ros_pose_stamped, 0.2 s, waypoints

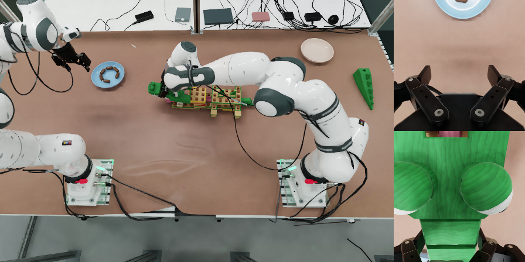R 428 190 106, 2 46 -89, -100 5 1, 78. L 431 553 266, 0 1 -100, -2 -100 -1, 88. Camera -268 -27 1087, 42 2 -91, 0 -100 -2
right_pose: {position: {x: 0.4278, y: 0.1899, z: 0.1057}, orientation: {x: -0.669, y: 0.705, z: 0.165, w: 0.168}}
right_gripper: {position: 0.0780}
left_pose: {position: {x: 0.4312, y: 0.5527, z: 0.2665}, orientation: {x: -1.000, y: 0.009, z: 0.000, w: 0.003}}
left_gripper: {position: 0.0881}

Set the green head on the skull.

right_pose: {position: {x: 0.4335, y: 0.1956, z: 0.0939}, orientation: {x: -0.667, y: 0.715, z: 0.152, w: 0.148}}
right_gripper: {position: 0.0378}
left_pose: {position: {x: 0.4312, y: 0.5527, z: 0.2664}, orientation: {x: -1.000, y: 0.008, z: -0.001, w: 0.003}}
left_gripper: {position: 0.0886}
